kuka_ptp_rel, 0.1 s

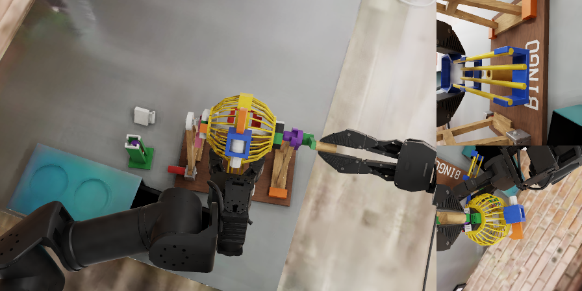R joints 10 -54 -9 -120 -26 -6 57, 421 -156 241, 33 90 -30, 85 -15 50, 17. L joints -50 32 -71 -121 -87 -22 -84, 467 -4 106, 80 -15 -58, 18 98 -1, 54. Camera 154 42 1013, 33 0 -94, -1 -100 0

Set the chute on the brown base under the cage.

R: GRIP(11.2)
L: PTP_REL {A1 0.14, A2 -0.09, A3 -0.14, A4 0.18, A5 -0.33, A6 0.13, A7 0.13}
L: GRIP(12.7)
